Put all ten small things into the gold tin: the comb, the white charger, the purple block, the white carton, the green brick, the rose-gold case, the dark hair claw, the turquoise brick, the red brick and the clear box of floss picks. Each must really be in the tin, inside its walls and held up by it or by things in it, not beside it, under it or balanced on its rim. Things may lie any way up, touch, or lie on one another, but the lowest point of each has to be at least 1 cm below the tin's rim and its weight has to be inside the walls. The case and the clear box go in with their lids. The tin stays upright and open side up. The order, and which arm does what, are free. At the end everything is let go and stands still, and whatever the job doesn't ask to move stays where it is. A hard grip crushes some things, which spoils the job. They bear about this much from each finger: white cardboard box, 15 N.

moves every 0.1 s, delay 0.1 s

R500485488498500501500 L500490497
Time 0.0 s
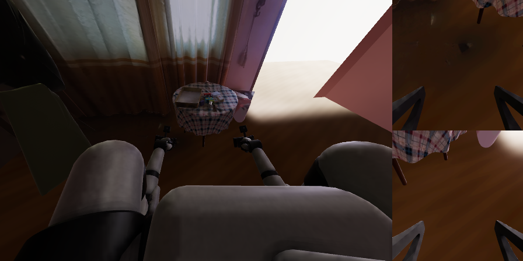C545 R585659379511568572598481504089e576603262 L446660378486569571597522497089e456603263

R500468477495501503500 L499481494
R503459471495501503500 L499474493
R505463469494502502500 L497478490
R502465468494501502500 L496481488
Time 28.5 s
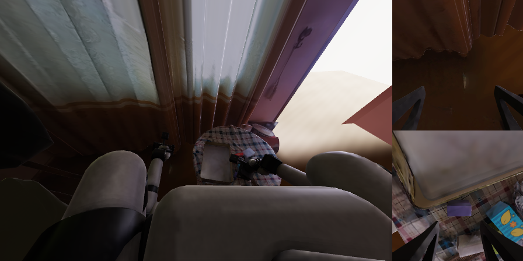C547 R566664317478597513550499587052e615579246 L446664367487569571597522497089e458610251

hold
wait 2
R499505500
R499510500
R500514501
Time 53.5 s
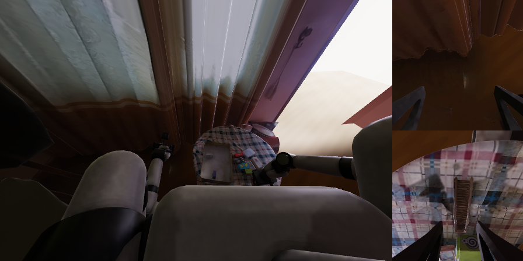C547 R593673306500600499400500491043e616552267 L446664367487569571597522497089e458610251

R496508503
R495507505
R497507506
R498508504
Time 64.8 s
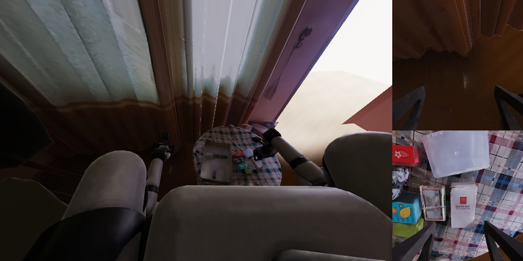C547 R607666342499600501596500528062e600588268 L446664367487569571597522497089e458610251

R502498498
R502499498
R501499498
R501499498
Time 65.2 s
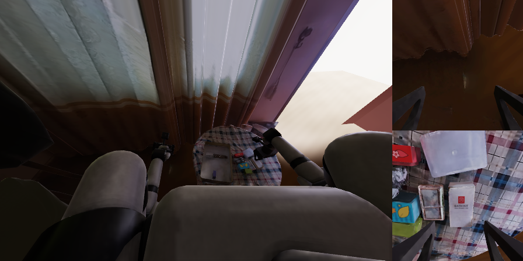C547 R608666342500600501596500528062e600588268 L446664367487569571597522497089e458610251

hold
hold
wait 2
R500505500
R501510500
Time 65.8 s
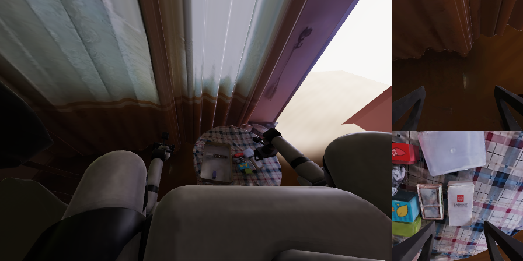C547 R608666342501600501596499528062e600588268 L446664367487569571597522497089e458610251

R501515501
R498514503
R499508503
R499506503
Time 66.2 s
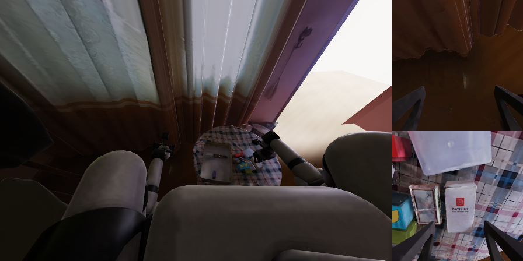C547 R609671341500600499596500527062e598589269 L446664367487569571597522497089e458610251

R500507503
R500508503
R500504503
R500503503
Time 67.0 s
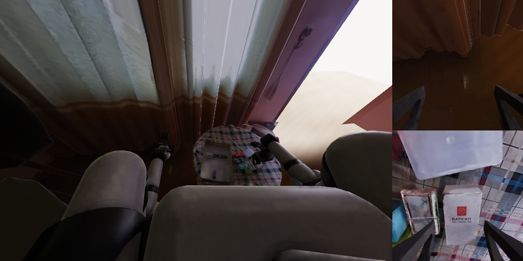C547 R608677340500600499596500528062e596590270 L446664367487569571597522497089e458610251

R500500504501500500495
R500497505501500500492
R498498505501500501492
R499497504501500500492
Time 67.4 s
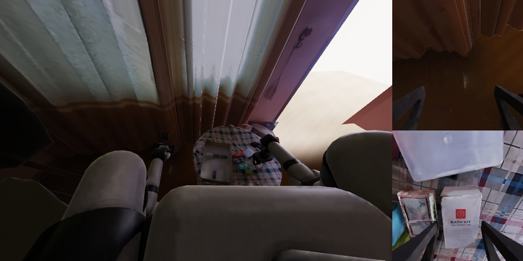C547 R609678341500600499596500527053e595591271 L446664367487569571597522497089e458610251

R499498503501500500492
R499499502501500500492
R500499502501500500492
R501498502
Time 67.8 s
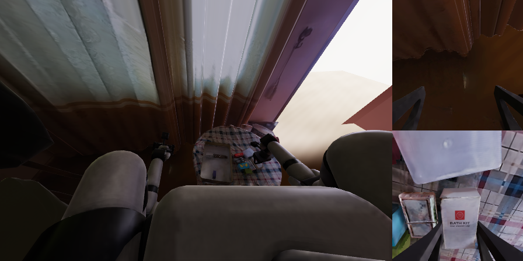C547 R609677341500600499596500527038e595590271 L446664367487569571597522497089e458610251

R501498501
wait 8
R498479500500498500500
R497459501500497500500
R492455503499491500500
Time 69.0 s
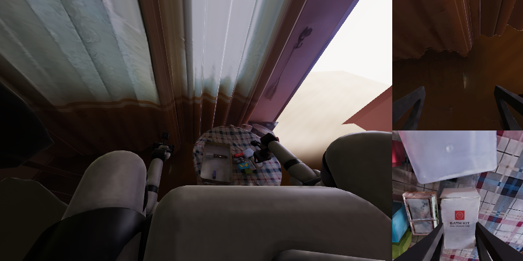C547 R608673342501600501596499529038e597589270 L446664367487569571597522497089e458610251

R488462505499485500500
R477474506498483501500
R473480509499483501500
R470487513500483500500
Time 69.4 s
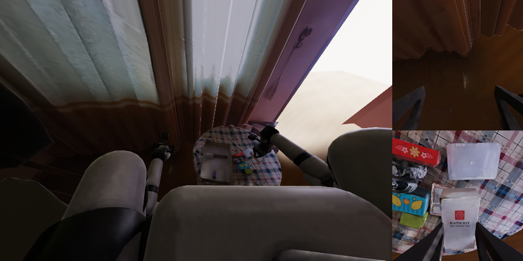C547 R600659345500600500587500550037e604581271 L446664367487569571597522497089e458610251

R468491515500483500500
R467495515500483500500
R466497515499483501500
R467498514499483501500e490487519
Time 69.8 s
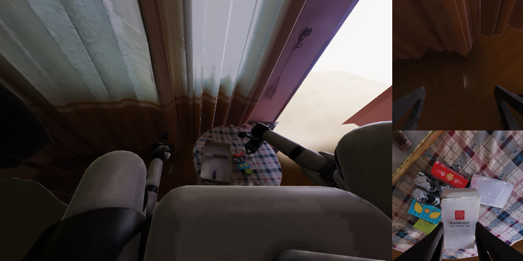C547 R589657350501600501573499568037e603577276 L446664367487569571597522497089e458610251

R467498514499483500500
R467496516500484500500
R466497515500483500500
R466498514499483500500
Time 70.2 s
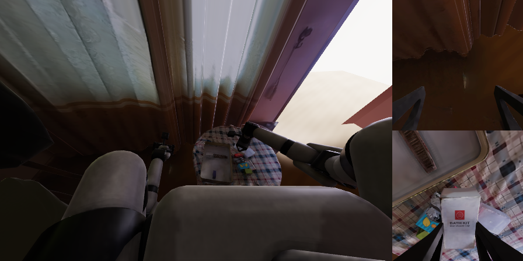C547 R575657356500600501555499584037e598573283 L446664367487569571597522497089e458610251

R466499513499483500500
R466498514499483500500
R465498513499483500500
R466498513499483500500
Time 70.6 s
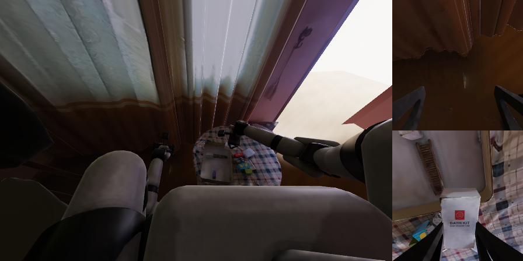C547 R560657363500600501530499595037e591572289 L446664367487569571597522497089e458610251

R466498513499483500500
R480511507499490500500
R493523501499497500500
R501530496
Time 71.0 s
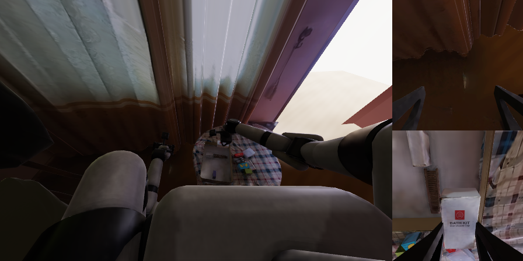C547 R550659367499600502515499599037e584572293 L446664367487569571597522497089e458610251

R504528495
R501520498
R497509499
R499508499
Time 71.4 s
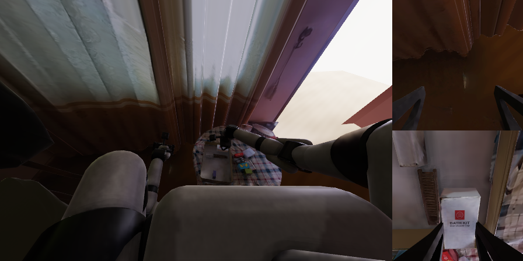C547 R551669366499600500515500599037e580576293 L446664367487569571597522497089e458610251

R502509500
R502510499
R501510497
R500508498
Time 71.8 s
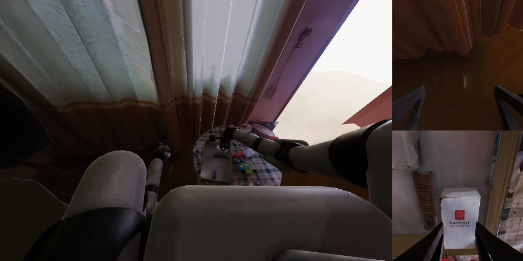C547 R551672366499600501515500599037e578577293 L446664367487569571597522497089e458610251

R501508499
R501508499
R501506498
R501503498
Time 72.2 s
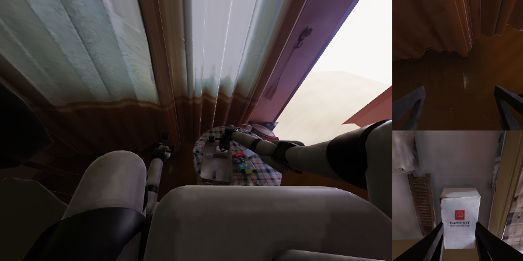C547 R551674366499600501515500599037e576578294 L446664367487569571597522497089e458610251

hold
R502500499
R502500499
R502500499
R502500499
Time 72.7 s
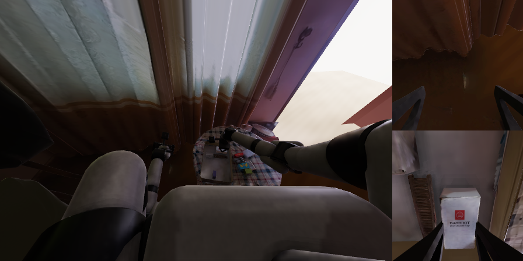C547 R551675366499600500515500599037e576578294 L446664367487569571597522497089e458610251

hold
hold
hold
R500499500499500500510
R500499500499500500510
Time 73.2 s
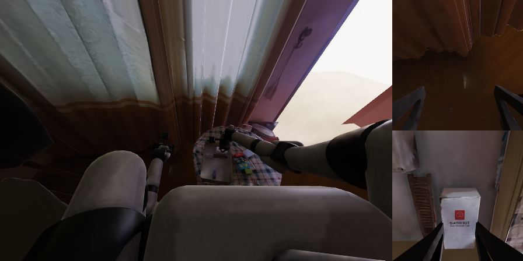C547 R552675366499600500516500599039e575578294 L446664367487569571597522497089e458610251

R499498500500500500506
R499497501
R501485498500496500500
R502472497500492500500
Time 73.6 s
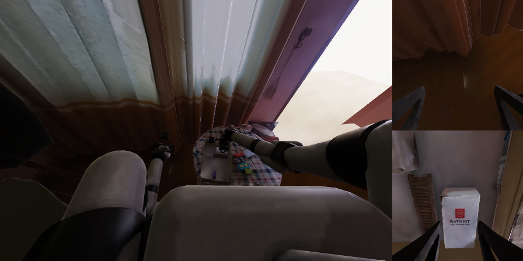C547 R551674366499600501513499599046e577577293 L446664367487569571597522497089e458610251

R509475496500487500500
R516485495500484499500
R516495490499481499537
R513497488498480499537
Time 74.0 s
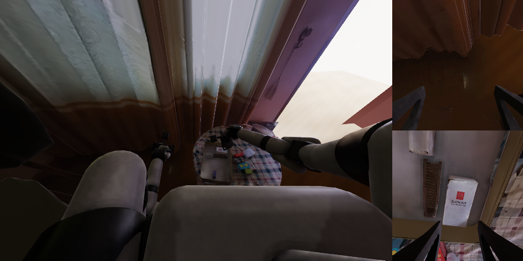C547 R553667365499600502495498600053e585573292 L446664367487569571597522497089e458610251

R511496490499480499524
R512493493500480499505
R513495492500480499500
R514497491500480499500
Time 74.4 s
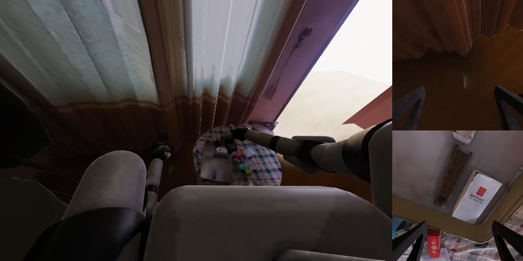C547 R557666361499600500467500594082e591570290 L446664367487569571597522497089e458610251

R513498491500480499500
R512497493501480500500
R512497493501481500500
R514498492500481499500
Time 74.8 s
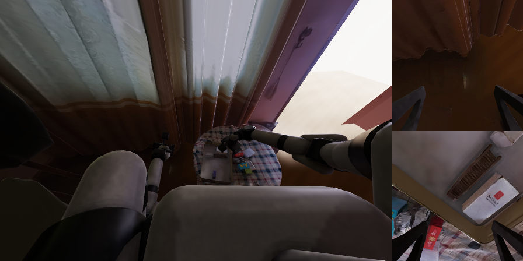C547 R560665357499600499441500581082e594566289 L446664367487569571597522497089e458610251

R516500491500481499500
R515500492500481499500
R515500491500481499500
R514499491500481499500
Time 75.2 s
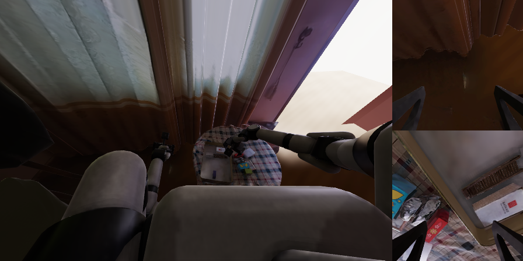C547 R564665354499600500421500562082e596564289 L446664367487569571597522497089e458610251

R514499491500481500500
R514499492500481499500
R515500492500481499500
R513499492500480500500
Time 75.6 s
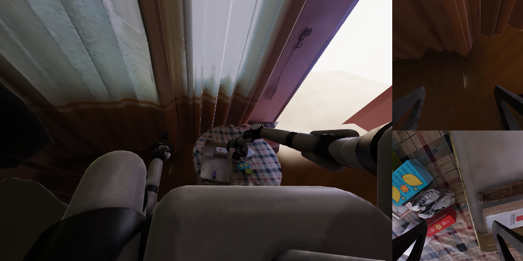C547 R569665351500600500406500534082e597562289 L446664367487569571597522497089e458610251

R512499491500481500500
R511499491500481500500
R511499492500482499500
R511499492499485499500
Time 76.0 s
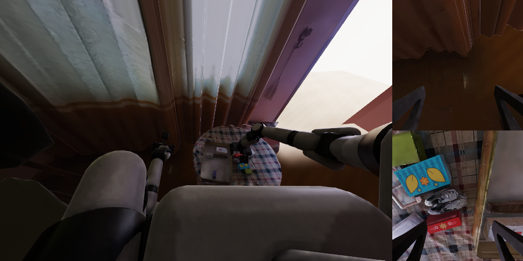C547 R573666348499600501401499511082e597561290 L446664367487569571597522497089e458610251

R509499493499488500500
R508499494500489500500
R509499494500489499500
R509499493499488499500
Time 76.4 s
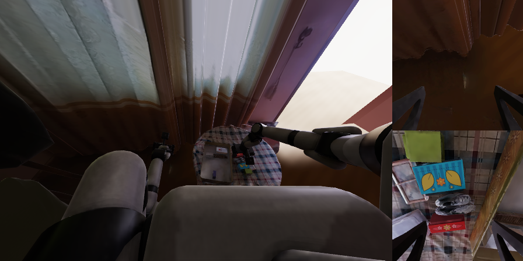C547 R576666346500600500400500493082e597560290 L446664367487569571597522497089e458610251

R504498496500490500500
R500498498500495501500
R499498498
R500498499
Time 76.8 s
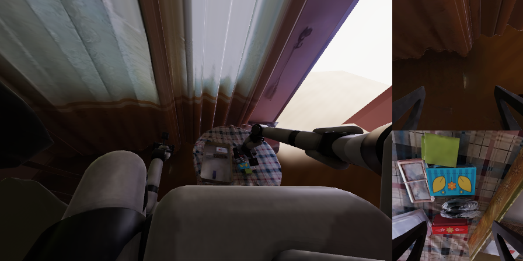C547 R578666345500600500401500483082e597559289 L446664367487569571597522497089e458610251

R500498499
R500498499
R500498499
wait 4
R500505499
R500511498
R501515499
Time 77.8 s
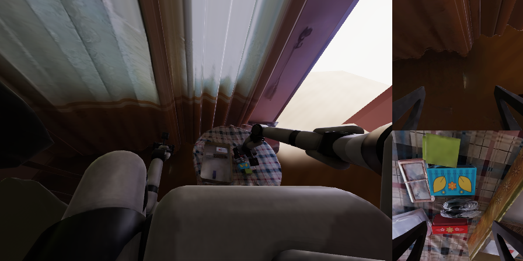C547 R578666345500600500402500482082e597560289 L446664367487569571597522497089e458610251

R499517498500500500500
R498514501
R498511503
R499509503
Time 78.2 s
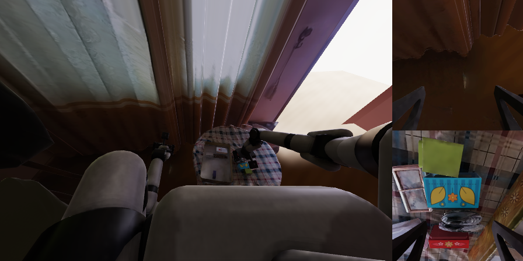C547 R578672343501600499402500481082e595563290 L446664367487569571597522497089e458610251

R499506502
R499506502
R500507503
R500508503
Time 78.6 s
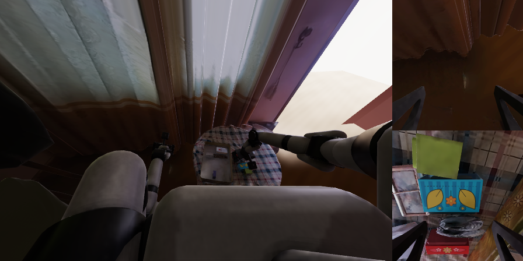C547 R578674343501600499402500481082e593565290 L446664367487569571597522497089e458610251

R499508502
R498505502501500500495
R499502502501500501495
R500501502501501500492
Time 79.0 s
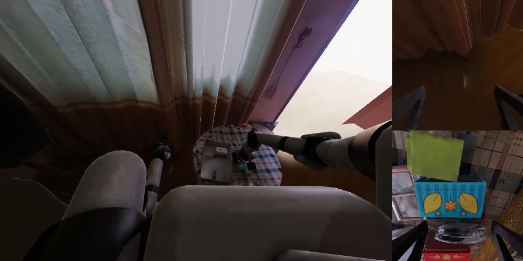C547 R578677343500600499402500480077e592566291 L446664367487569571597522497089e458610251

R501501502501501500492
R501501502501501500492
R501501502501501500492
R501500501500501500492
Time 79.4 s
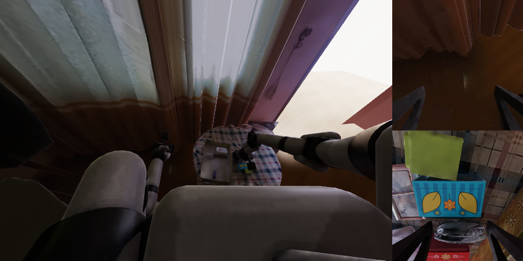C547 R578677343500600500402500481067e592566291 L446664367487569571597522497089e458610251

R500499501500500500492
R500499501500500500492
R500499500500500500495
R500499500500500500495
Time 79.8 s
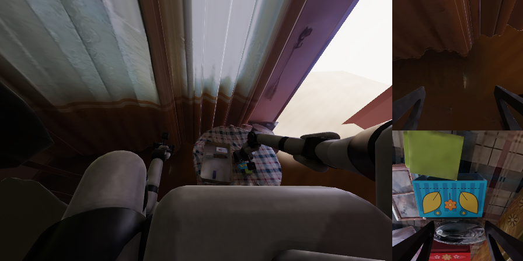C547 R578677344500600500402500481064e591567291 L446664367487569571597522497089e458610251

R500499500500500500506
hold
hold
hold
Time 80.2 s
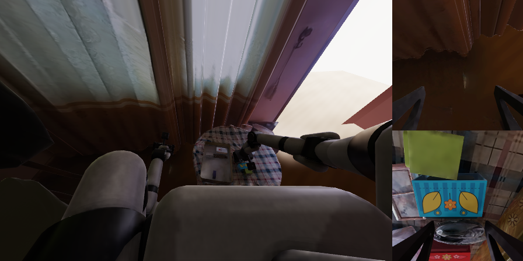C547 R578677344500600500402500481064e592566291 L446664367487569571597522497089e458610251

R500478500
R500457500
R501456502500506499500
R505468505501513498500
R499483499500517499500
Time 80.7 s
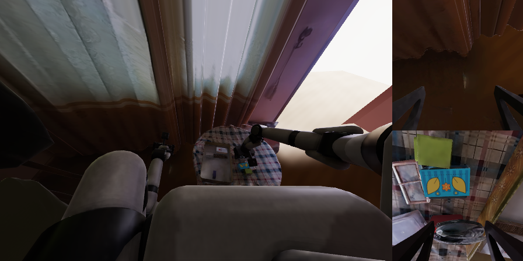C547 R577665344499600500401499487064e598559289 L446664367487569571597522497089e458610251

R494490497500518500500
R493492497500519500500
R493494496499519500500
R492495496499519499500
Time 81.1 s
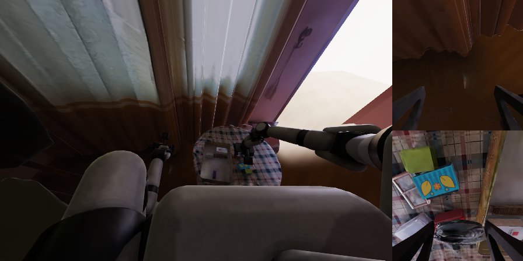C547 R574661344499600501401499514064e602556286 L446664367487569571597522497089e458610251

R491496496499519499500
R489497495499518500500
R490498495500518500500
R490499494499519500500
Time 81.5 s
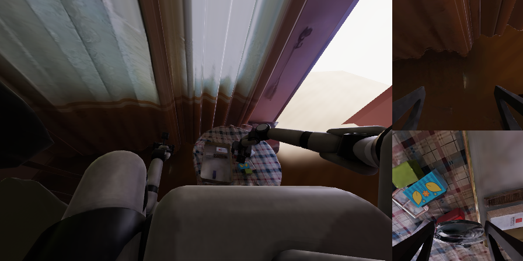C547 R570660345500600502410499544064e604556284 L446664367487569571597522497089e458610251

R489499493499519500500
R490499494499519500500
R489499494499518501500
R489500494499518501500
